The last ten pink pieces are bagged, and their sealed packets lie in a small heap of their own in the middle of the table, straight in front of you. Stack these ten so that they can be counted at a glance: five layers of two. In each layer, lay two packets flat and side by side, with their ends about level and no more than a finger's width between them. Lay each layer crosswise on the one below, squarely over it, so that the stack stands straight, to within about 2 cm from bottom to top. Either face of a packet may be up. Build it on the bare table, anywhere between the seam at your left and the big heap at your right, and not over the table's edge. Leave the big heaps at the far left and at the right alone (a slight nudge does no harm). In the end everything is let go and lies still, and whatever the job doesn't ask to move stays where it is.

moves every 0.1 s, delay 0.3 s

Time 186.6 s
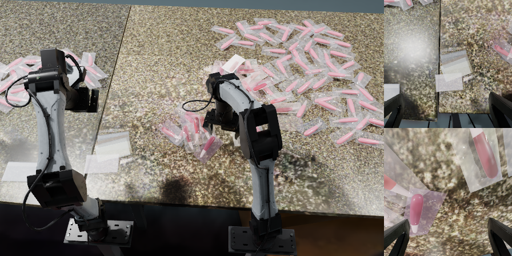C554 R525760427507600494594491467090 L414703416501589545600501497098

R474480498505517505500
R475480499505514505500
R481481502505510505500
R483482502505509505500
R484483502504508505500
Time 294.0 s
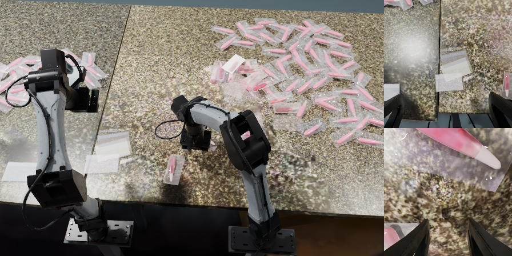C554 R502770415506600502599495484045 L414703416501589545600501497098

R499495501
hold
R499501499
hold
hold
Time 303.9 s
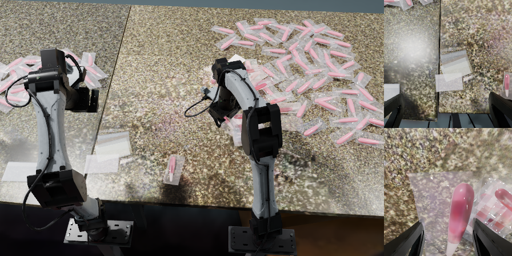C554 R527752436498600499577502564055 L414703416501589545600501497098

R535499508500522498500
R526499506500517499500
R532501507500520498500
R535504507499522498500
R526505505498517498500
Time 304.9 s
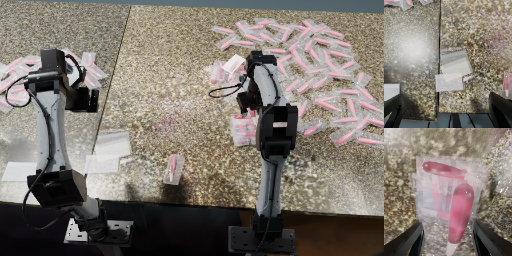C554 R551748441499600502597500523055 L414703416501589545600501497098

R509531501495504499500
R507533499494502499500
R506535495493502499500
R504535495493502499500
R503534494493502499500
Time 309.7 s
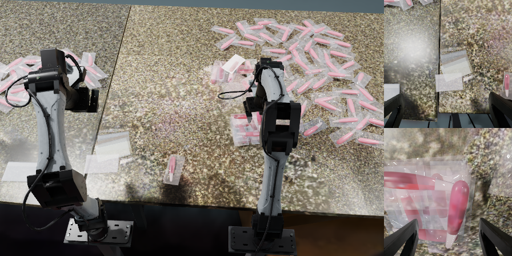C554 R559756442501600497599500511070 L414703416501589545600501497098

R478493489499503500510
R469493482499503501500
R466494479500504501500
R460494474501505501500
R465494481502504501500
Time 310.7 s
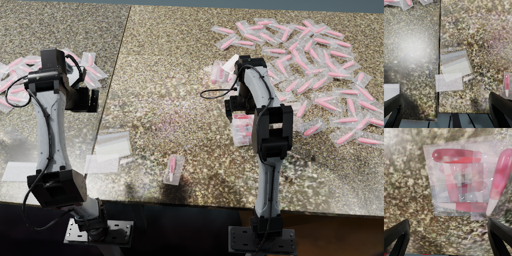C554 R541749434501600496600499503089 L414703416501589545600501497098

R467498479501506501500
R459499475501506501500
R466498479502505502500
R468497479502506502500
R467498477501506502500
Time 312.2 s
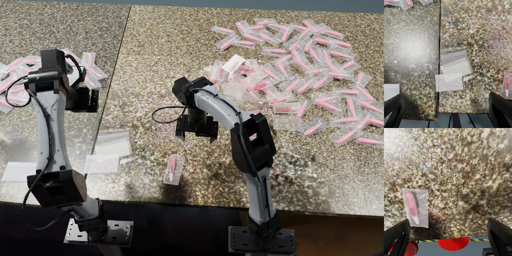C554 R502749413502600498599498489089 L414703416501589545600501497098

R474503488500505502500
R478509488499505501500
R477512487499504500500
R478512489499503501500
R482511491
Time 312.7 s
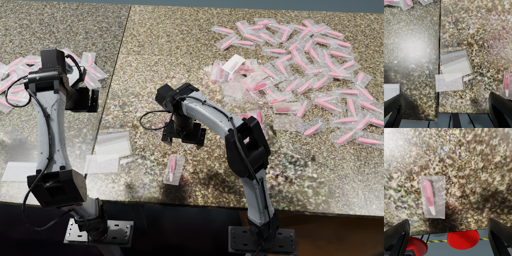C554 R491748407501600500599499483089 L414703416501589545600501497098

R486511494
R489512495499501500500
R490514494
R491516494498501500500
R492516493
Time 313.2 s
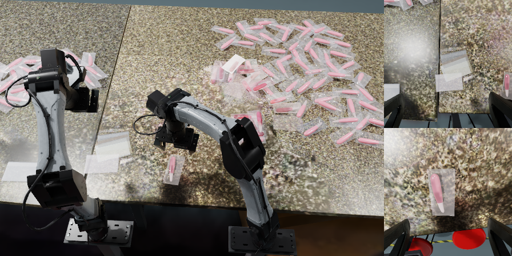C554 R485750404500600500598500479089 L414703416501589545600501497098

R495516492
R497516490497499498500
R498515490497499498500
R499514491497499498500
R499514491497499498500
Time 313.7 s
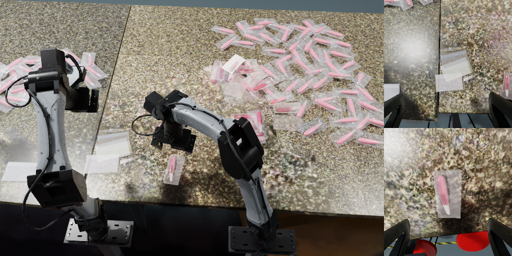C554 R483752405499600502597502477089 L414703416501589545600501497098

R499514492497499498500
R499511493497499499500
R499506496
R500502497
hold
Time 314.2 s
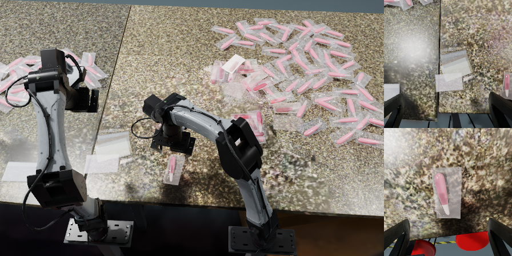C554 R483754403500600500597500478089 L414703416501589545600501497098

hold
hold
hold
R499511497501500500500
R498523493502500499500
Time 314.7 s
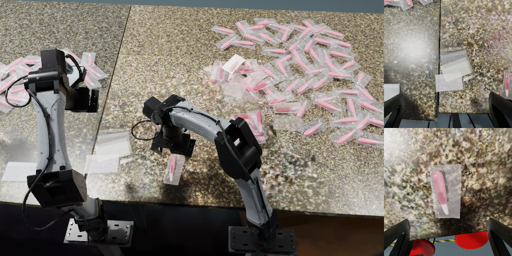C554 R483756402500600499597499478089 L414703416501589545600501497098

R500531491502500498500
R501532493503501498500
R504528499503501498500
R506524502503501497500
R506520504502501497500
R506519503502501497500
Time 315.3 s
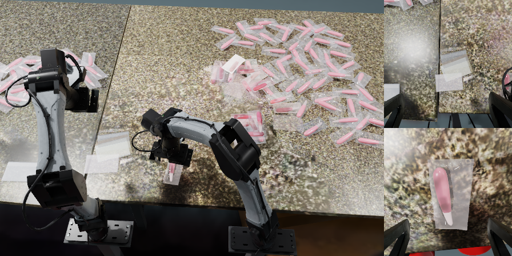C554 R481767399499600500598501479089 L414703416501589545600501497098

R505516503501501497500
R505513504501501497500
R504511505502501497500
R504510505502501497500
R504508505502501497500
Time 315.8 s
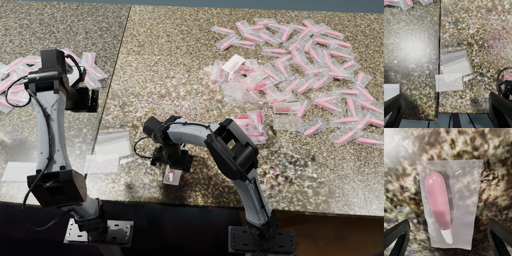C554 R481775399499600501598501479089 L414703416501589545600501497098

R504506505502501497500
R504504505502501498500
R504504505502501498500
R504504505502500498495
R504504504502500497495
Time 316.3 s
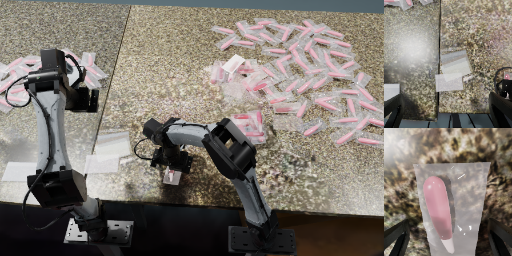C554 R481777399499600501598501478089 L414703416501589545600501497098

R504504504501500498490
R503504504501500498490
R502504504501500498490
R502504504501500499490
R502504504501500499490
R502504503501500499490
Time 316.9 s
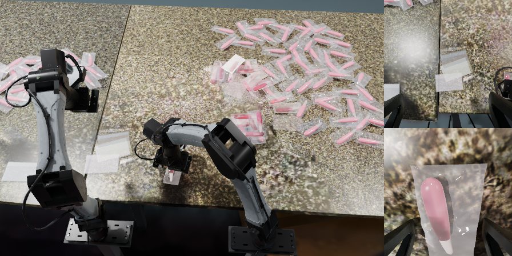C554 R481777400500600502598500478076 L414703416501589545600501497098

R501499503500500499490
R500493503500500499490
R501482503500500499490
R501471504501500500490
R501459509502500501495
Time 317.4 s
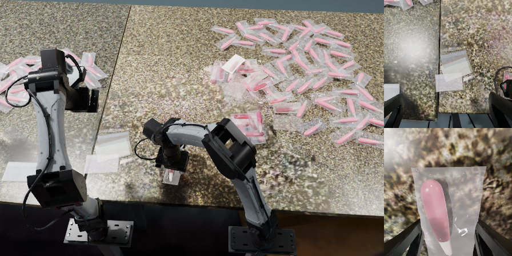C554 R481777400500600502598500478058 L414703416501589545600501497098

R502450513504500503495
R499456514505500505495
R498465514506500506505
R497473512505500505500
R498477509504500504500
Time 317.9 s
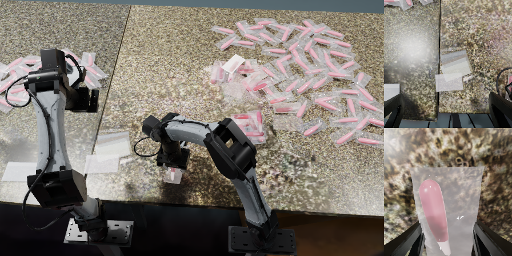C554 R484771399506600498597494478055 L414703416501589545600501497098

R498477509504500504500
R498478509504500504500
R497480508504500504500
R498486505503500503500
R500494502
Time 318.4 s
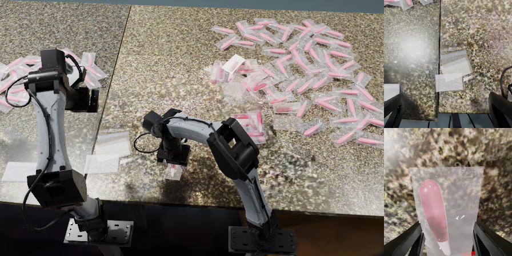C554 R483767401503600500597497478055 L414703416501589545600501497098

hold
hold
hold
hold
R505487502500498499500
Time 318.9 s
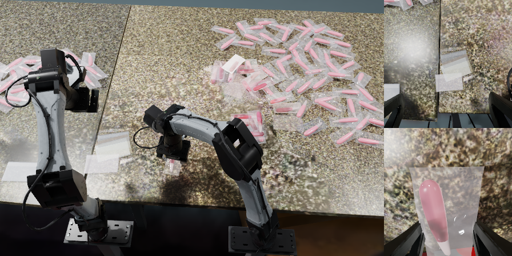C554 R483763402500600503598500478055 L414703416501589545600501497098

R509473505499496499500
R516469515501494501500
R521471522502493503500
R526477521501492502500
R529486521500491501500
R530491521499491501500
R532494522499490500500
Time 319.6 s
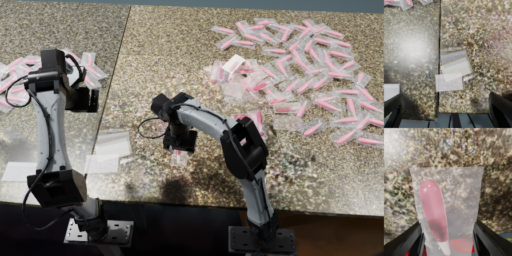C554 R490754406502600501598499481055 L414703416501589545600501497098

R522495516499492501500
R521497516500491501500
R525499517499491501500
R531499521499491501500
R522500516499492501500
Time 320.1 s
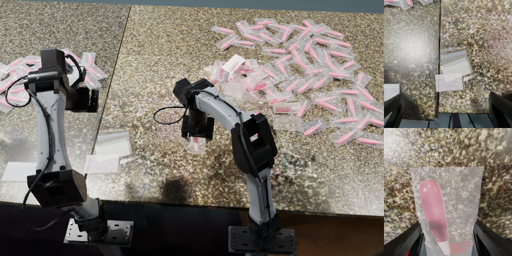C554 R504751415502600500599498488055 L414703416501589545600501497098

R521502515499491501500
R524504517498491500500
R530505521497491500500
R523507517497493500500
R523512516496492500500
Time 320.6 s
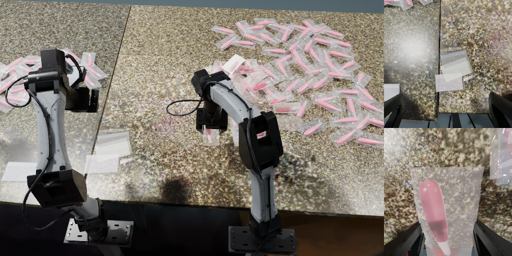C554 R516749422502600501600499495055 L414703416501589545600501497098

R526514518495491499500
R530513522495490499500
R533516523495491499500
R529517521496491500500
R524517518496491500500
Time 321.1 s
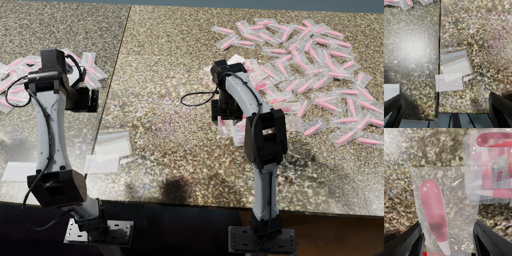C554 R529747431502600502600498501055 L414703416501589545600501497098

R516522512496493500500
R509527507496495500500
R504529504495497500500
R502529501495498500500
R502531498494499499500
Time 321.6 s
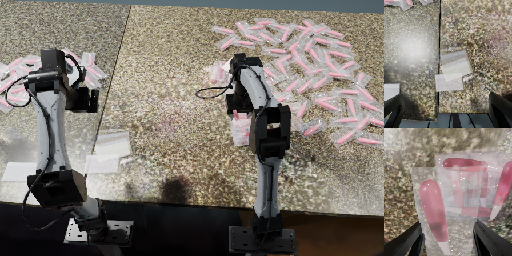C554 R540749438502600501600498508055 L414703416501589545600501497098

R502531497494499499500
R502531496494499500500
R503531495494500500500
R504530495493500500500
R503527495494500500500
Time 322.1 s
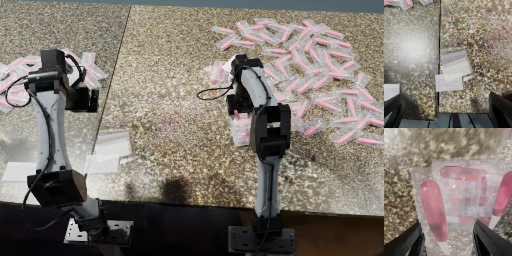C554 R541752440502600503599498511055 L414703416501589545600501497098

R502525495494500500500
R501524494494500500500
R500523495494500500500
R500522495494500500500
R500522495494499500500
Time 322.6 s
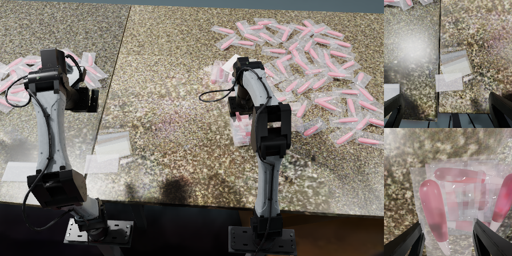C554 R543754440502600502599498510055 L414703416501589545600501497098

R500522495494500500500
R500519495495500500500
R499511497
R499503499
hold
hold
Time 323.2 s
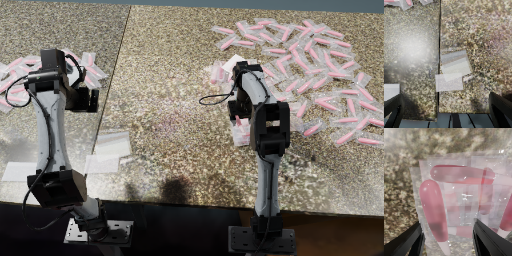C554 R543759439502600497599498511055 L414703416501589545600501497098

R499500500500500500514
R499500500500500500505
hold
hold
hold
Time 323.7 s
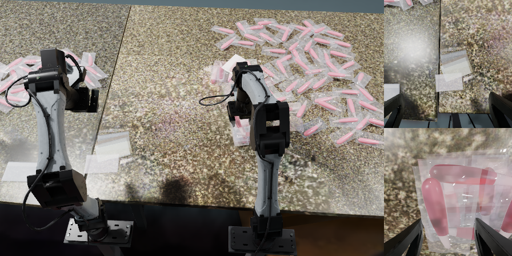C554 R543760439502600497599498511062 L414703416501589545600501497098

hold
R499495501
R499490503
R499477505
R499465509
R500452511505500501530
R500446509507500501530
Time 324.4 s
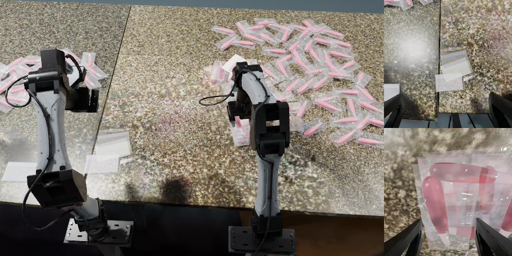C554 R543759438503600495599498511061 L414703416501589545600501497098

R507447503509500502514
R514449497511500502500
R517460493509500502500
R514463493509499502500
R509472492506498502500
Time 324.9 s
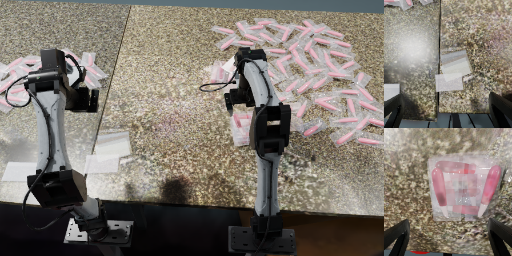C554 R544744440502600498599498510090 L414703416501589545600501497098

R506481490503498502500
R506485489502498502500
R506484489503499502500
R506482489503499502500
R504482491504499502500
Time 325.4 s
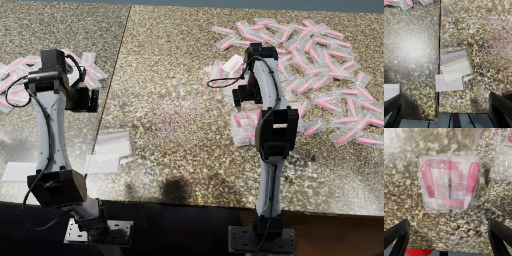C554 R550738438502600503599498510090 L414703416501589545600501497098

R502483494504499502500
R500484495503499501500
R499485496504499501500
R499485496504499501500
R499485496503499501500
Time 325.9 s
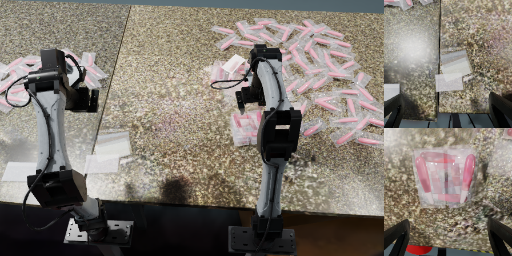C554 R552737436501600502599499510090 L414703416501589545600501497098

R499486497503499501500
R499491499
R499494500
R500496501
R500497501
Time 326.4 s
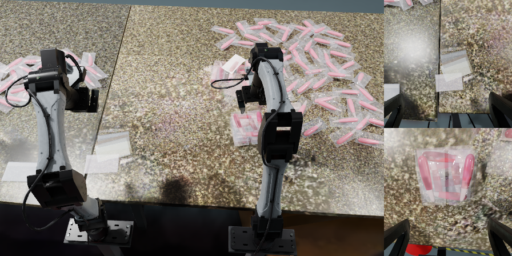C554 R552735435501600504599499511090 L414703416501589545600501497098

R500497502
R500498502
R500498501
hold
hold
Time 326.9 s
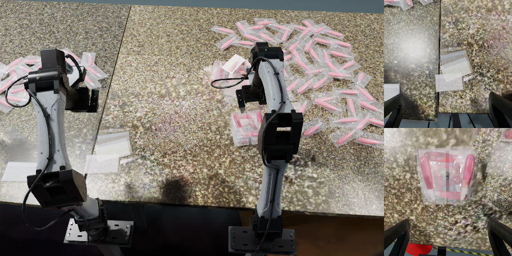C554 R551734435500600505599499511090 L414703416501589545600501497098

hold
hold
hold
hold
hold
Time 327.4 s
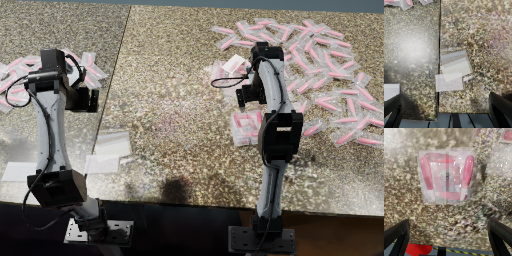C554 R551734436500600505599499511090 L414703416501589545600501497098

hold
hold
hold
hold
hold
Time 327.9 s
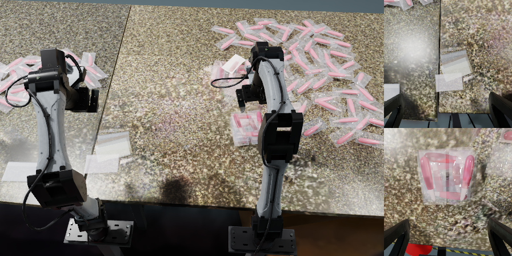C554 R551734436500600505599499511090 L414703416501589545600501497098

hold
hold
hold
hold
hold
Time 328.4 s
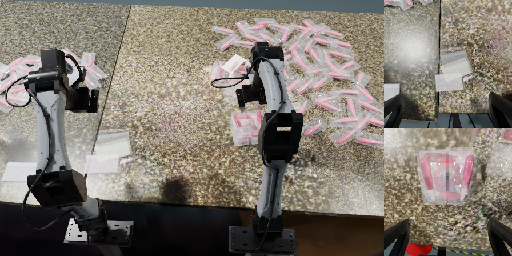C554 R551734436500600505599499511090 L414703416501589545600501497098

done
